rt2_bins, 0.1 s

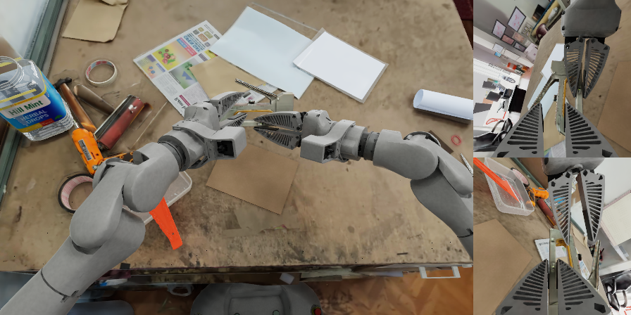R 587 28 109, 47 77 -43, 68 0 74, 15. L 603 80 166, 70 -53 -49, -62 -11 -77, 41. Camera 218 128 762, 40 -5 -92, -6 -100 3

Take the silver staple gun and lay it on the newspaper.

0 129 122 126 132 139 115 255 125 140 127 119 130 142 166
